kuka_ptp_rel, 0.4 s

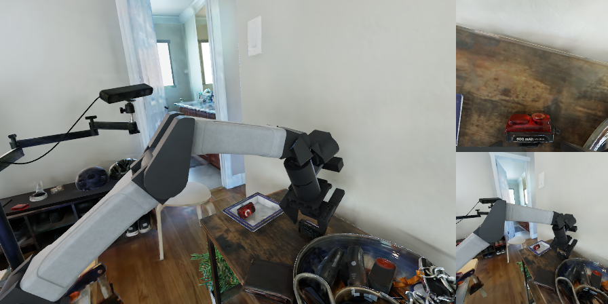R joints -2 147 132 -49 -6 -15, 563 -14 40, 45 9 -89, 25 -97 3, 74. Camera 194 -357 410, 41 86 -31, 89 -45 -8

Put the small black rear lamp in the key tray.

PTP_REL {A1 0.01, A2 0.31, A3 0.53, A4 -0.41, A5 -0.05, A6 -0.04}
GRIP(73.8)
